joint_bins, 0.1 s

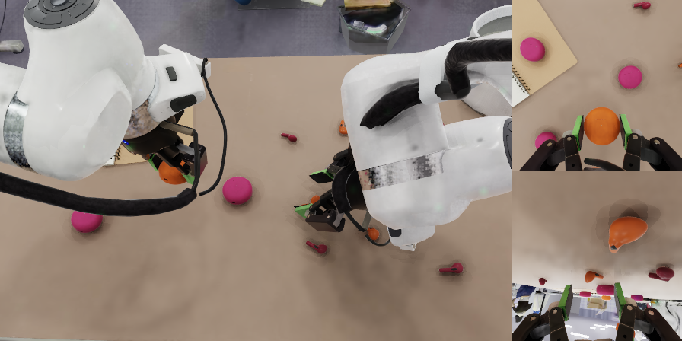R joints 30 12 16 -128 111 171 47, 459 13 28, 34 61 -72, -92 37 -12, 60. L joints -2 -17 -22 -145 -8 143 5, 448 213 105, 20 -7 -98, -38 -92 -1, 49. Camera -12 18 694, 61 10 -78, 7 -99 -8

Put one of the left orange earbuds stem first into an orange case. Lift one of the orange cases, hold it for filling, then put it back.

128 125 128 126 121 128 135 179 128 128 128 128 128 128 128 28
